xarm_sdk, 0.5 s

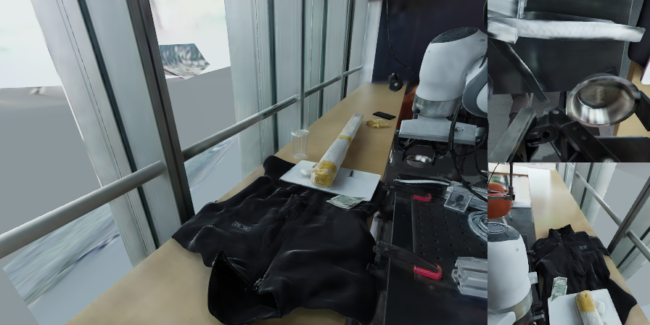R 299 -228 77, 1 -31 -95, 100 2 0, 69. Camera 345 571 404, 54 -73 -42, -82 -56 -8
arm.set_servo_cartesian([298.8, -227.7, 77.4, 179.8, 18.0, 90.9])
arm.set_gripper_position(668)

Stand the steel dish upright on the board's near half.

arm.set_servo_cartesian([375.5, -207.0, 79.3, 180.0, 18.3, 106.6])
arm.set_gripper_position(436)
